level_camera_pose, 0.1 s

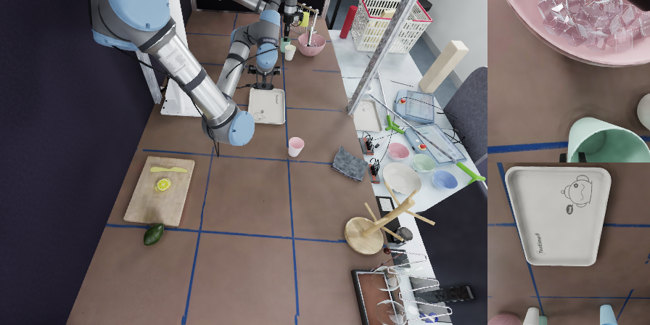R 112 704 1004, 5 72 69, -100 1 7, 88. L 332 926 1748, -1 99 -11, -7 -11 -99, 14. Camera 1004, 2 83 56, 100 -2 0
R528676501505572569400501507088 L583732687499599489493489401014

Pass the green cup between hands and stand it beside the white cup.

L583728687499599489493489401036
